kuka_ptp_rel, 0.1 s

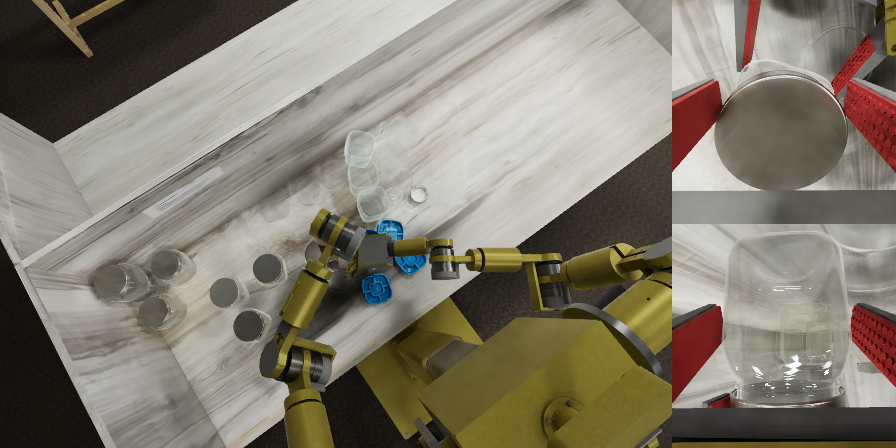R joints -89 102 -146 86 -5 -38 -1, 477 112 61, 47 73 -50, -84 55 1, 80. L joints -141 -103 151 -65 -41 102 41, 486 111 116, -3 -1 -100, -97 25 3, 77. Camera 333 186 1257, 18 -12 -98, -57 -82 0

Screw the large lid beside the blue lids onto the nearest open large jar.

R: PTP_REL {A1 0.00, A2 0.00, A3 0.00, A4 0.00, A5 0.00, A6 0.01, A7 -0.11}
R: GRIP(67.4)
L: PTP_REL {A1 -0.06, A2 0.24, A3 0.28, A4 -0.29, A5 -0.43, A6 -0.05, A7 2.21}
L: GRIP(65.9)
